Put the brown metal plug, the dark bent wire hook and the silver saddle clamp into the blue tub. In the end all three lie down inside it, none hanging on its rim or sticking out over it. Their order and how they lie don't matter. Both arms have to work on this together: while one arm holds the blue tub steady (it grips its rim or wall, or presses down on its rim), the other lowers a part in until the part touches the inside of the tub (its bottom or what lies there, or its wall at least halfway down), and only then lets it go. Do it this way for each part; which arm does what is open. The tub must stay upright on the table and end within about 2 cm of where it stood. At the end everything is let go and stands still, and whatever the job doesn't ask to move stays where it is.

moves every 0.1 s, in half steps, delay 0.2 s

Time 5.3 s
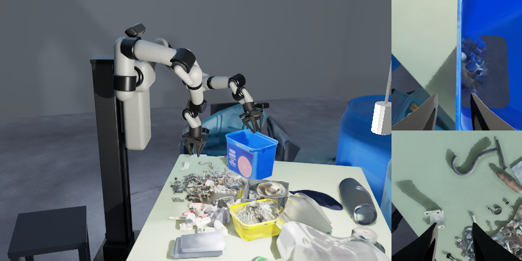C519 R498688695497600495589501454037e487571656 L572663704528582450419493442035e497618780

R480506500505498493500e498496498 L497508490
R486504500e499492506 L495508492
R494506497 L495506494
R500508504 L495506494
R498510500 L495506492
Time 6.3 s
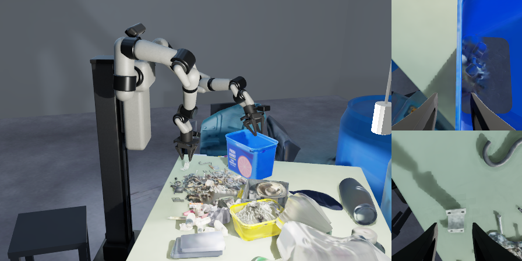C519 R490693694499600500589501455037e488572657 L574666703529582451419493442035e497618778

L493504495
L494504497498502504465
L496502498498502502465
L496502500498500500480
hold
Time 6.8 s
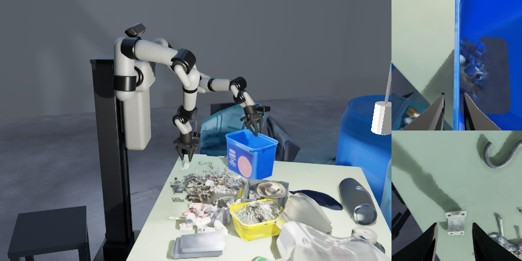C519 R490694694499600501589501455037e488572657 L573666702527582450418492443012e497618778

L502496500
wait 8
R500512498500504498500
R502526498
R500528496498504500500
R496522502
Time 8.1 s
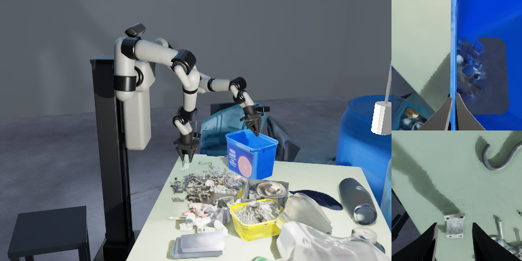C519 R491696694500600501589500454037e488573658 L573666702527582449418491443003e497619778

R498514500
R498510498
R500504498
hold
R500502498498502498463
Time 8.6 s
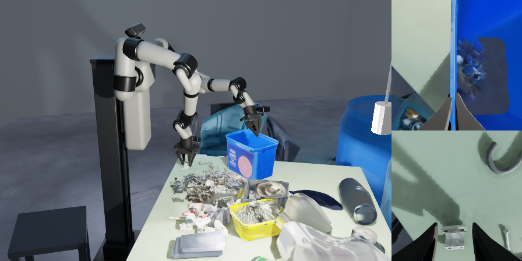C519 R490700694500600501588501453037e490576659 L573666702527582449418491443003e497619778

R500502498498502498463
R502498498498500498478
R502498498500500500479
R502500498500500500479
R498494500
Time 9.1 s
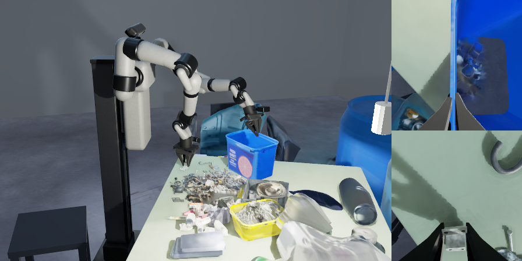C519 R490700695500600501588501453023e490576660 L573666702527582449418491443003e497619778

R500488498
R498476500e492486485
R496468502e490480481
R500462504
R504458504
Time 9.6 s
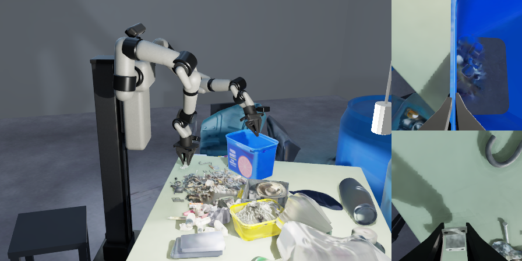C519 R489697694499600500588501453023e489574660 L573666702527582449418491443003e497619778

R502474504
R501490506
R497498506
R495498507
R495498507
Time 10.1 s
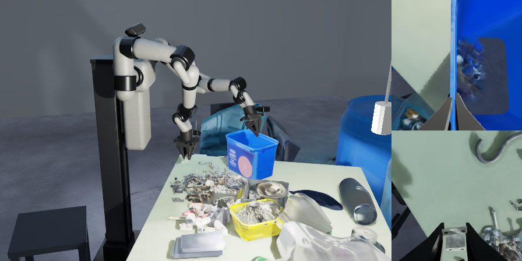C519 R491691693502600500588499453023e487569658 L573666702527582449418491443003e497619778

R497500506
R496500504
R498500502
R498500502
hold
hold
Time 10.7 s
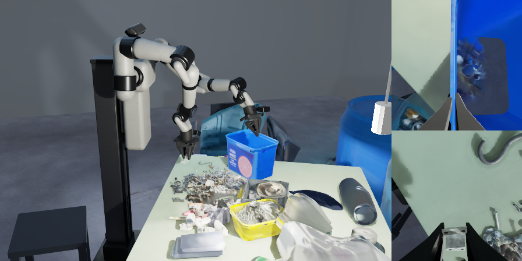C519 R490691694500600501588500453023e486566658 L573666702527582449418491443003e497619778

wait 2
R504476500500498500490
R510452499500496500490
R530428497500488498490
R544418493500482498490
R563416489500472498490
R573418488502468498490e453444479
R581430485502466498490e461462474
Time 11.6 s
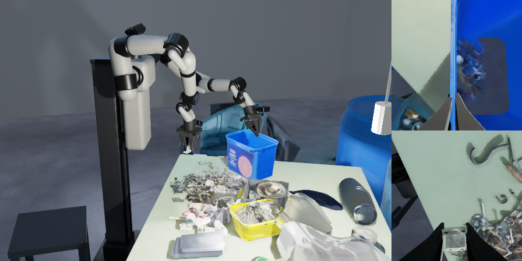C519 R495677694497600502593503462023e480556658 L573666702527582449418491443003e497619778

R580442481502468498490
R576456477500468498490
R575460488502470498490
R557472492502478498490e495498489
R555476490502478498490e500506484
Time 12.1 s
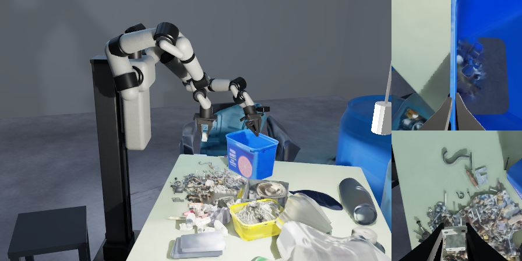C519 R513662691496600502600504491023e472546656 L573666702527582449418491443003e497619778

R559480485502474502490
R554484482500478500490
R555486484500478500490
R559488485502472502490
R559490483502476500490
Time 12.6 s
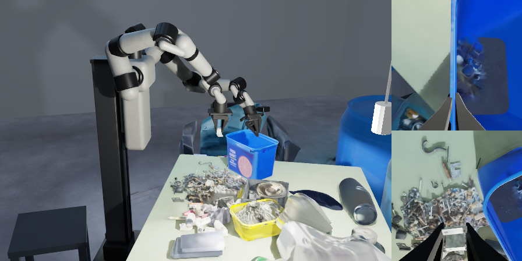C519 R527656688496600503599504511023e472547655 L573666702527582449418491443003e497619778

R554496480500478502490
R558502479500472504490
R556502480500476502490e525534491
R552514476498478502490e529540491
R554524476498474502490
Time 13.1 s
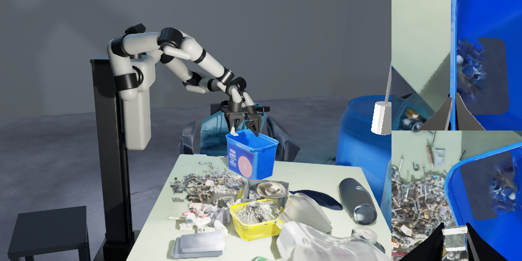C519 R544653682494600503594505534023e478553655 L573666702527582449418491443003e497619778

R551526470496476502490
R540540477494478505490
R536554484492478503490
R530562485492480505490
R521570490492486505490
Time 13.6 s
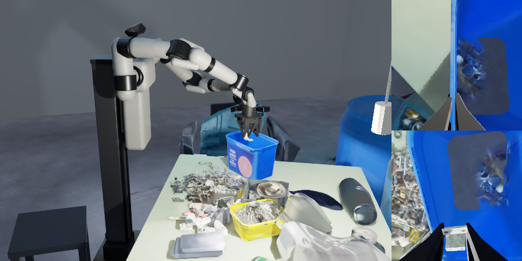C519 R556659676492600499587507549023e485563655 L573666702527582449418491443003e497619778

R515574492490492503490
R510574497490492503490
R506574503492494503490
R507572505492496501490
R503568506494498501490
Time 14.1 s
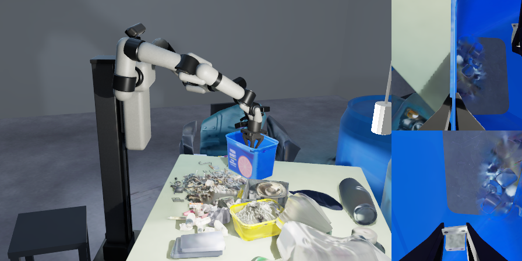C519 R561676672490599490582514555023e492578661 L573666702527582449418491443003e497619778

R501548508
R503536506498498498490
R506532501
R504528502498500498490
R500526504
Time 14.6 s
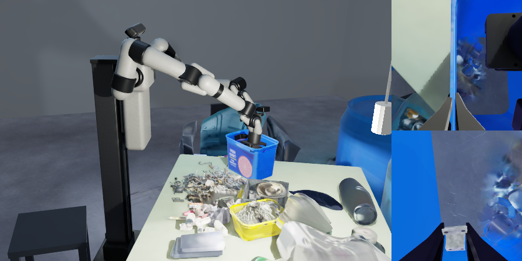C519 R561689672488598485582518555023e494588666 L573666702527582449418491443003e497619778

R500522504
R502516502e502512498
R504514502e502510496
R502514500
R497516494
